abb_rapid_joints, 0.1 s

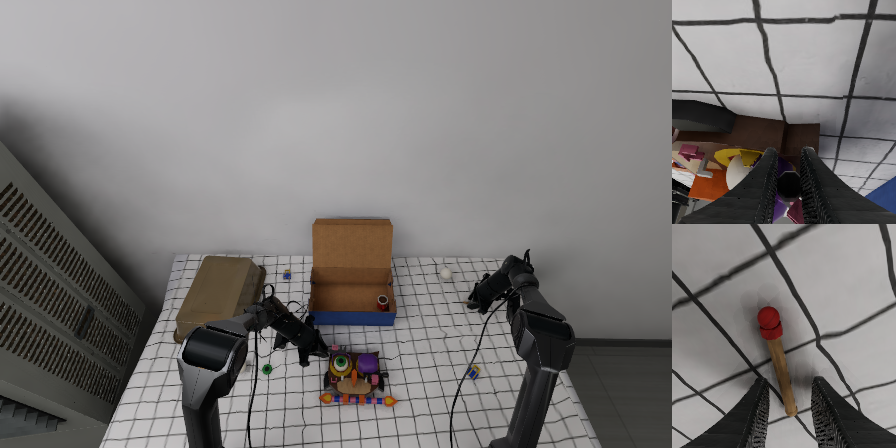R joints -18 134 -104 15 64 88, 456 -395 18, 9 22 -97, -92 40 1, 23. L joints -13 112 -57 -55 52 -65, 282 87 42, -13 -60 -79, 99 -3 -14, 13. Camera -67 48 936, 69 1 -73, 1 -100 0
T_ROB_R: MoveAbsJ [-17.6,133.9,-103.7,15.1,64.0,88.3], vmax, fine, tool0;
T_ROB_R: g_MoveTo 23.2;
T_ROB_L: MoveAbsJ [-13.2,111.9,-56.9,-54.5,52.2,-64.6], vmax, fine, tool0;
T_ROB_L: g_MoveTo 12.9;

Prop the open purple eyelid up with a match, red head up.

T_ROB_R: MoveAbsJ [-17.2,134.5,-102.1,15.8,61.3,87.3], vmax, fine, tool0;
T_ROB_L: g_MoveTo 6.8;
